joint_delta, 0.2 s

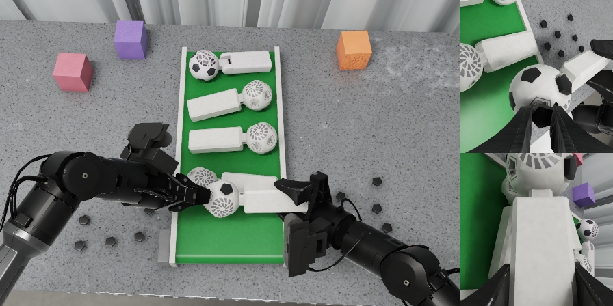R joints 32 59 -43 42 23 -108, 243 -76 156, 58 65 -50, 62 4 78, 44. L joints -27 78 -72 -41 63 -2, 235 63 189, 15 -71 -68, -33 -69 65, 18. Camera -1 0 850, 42 2 -91, 3 -100 -1

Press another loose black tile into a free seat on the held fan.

R500500500500500500456 L497507500502501500495
